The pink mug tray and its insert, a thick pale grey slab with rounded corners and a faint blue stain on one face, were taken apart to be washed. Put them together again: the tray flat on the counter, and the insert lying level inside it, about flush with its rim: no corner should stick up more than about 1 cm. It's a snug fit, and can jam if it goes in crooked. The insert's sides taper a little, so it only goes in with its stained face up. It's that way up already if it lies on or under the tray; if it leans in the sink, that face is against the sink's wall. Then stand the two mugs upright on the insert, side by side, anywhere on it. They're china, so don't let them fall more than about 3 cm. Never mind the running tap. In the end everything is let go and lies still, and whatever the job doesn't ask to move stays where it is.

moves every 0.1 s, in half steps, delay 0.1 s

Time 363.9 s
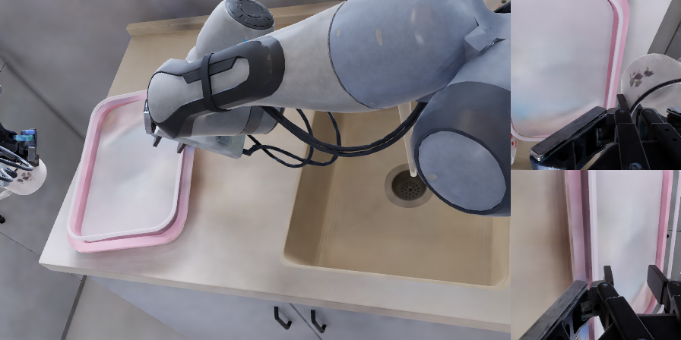C555 R401686388431572501428431504041e528600316 L351664376495597525400496496008e414558267

R499502504
hold
hold
hold
hold
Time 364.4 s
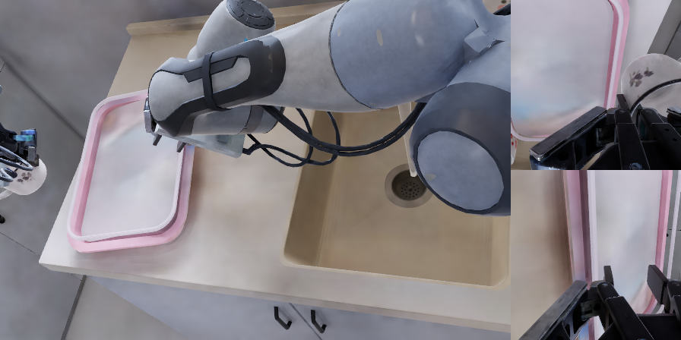C555 R401687388431572501428431504041e528601317 L351664376495597525400496496008e414558267

hold
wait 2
R501504504511494488500
R500506508523490478500
R500508512531488470500
R493506513535488466500
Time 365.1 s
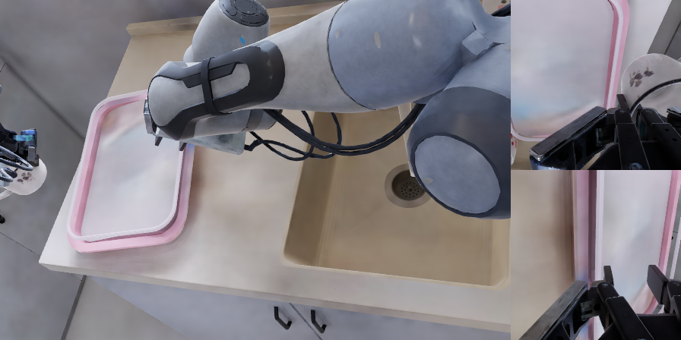C555 R402688389435576502424435497041e527601316 L351664376495597525400496496008e414558267

R492504511538488465493
R493500515540488465493
R496500518540486465489
R498500522540486465500
R497502524539486467492
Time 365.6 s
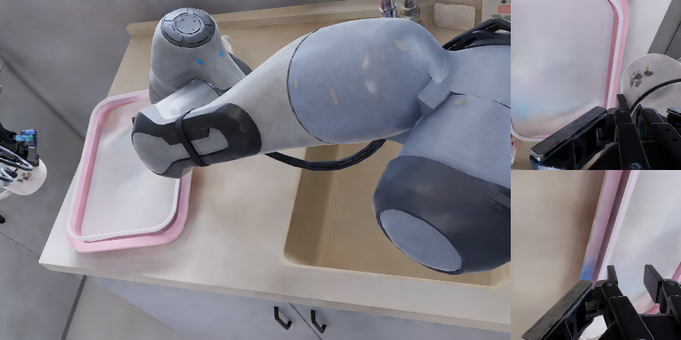C555 R401690391453587516413457475032e519602309 L351664376495597525400496496008e414558267

R495502525541488468500
R491504525541488468493
R489504522541486468500
R487512522539488469494
R487518522536488473500
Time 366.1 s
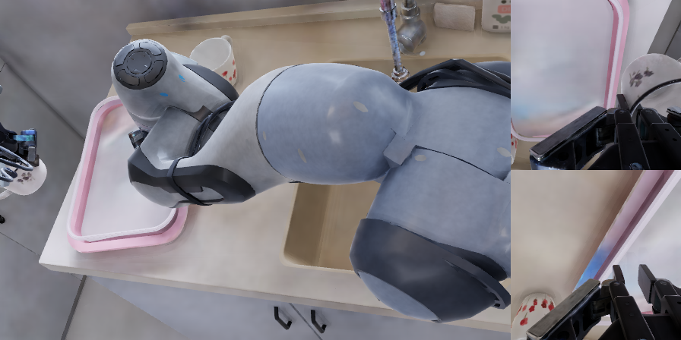C555 R402692394472589535410488457022e512607302 L351664376495597525400496496008e414558267

R488528518526492483500
R489534516516496491500
R494536511509500496500
R498532510507502497500
R503542505503502496500
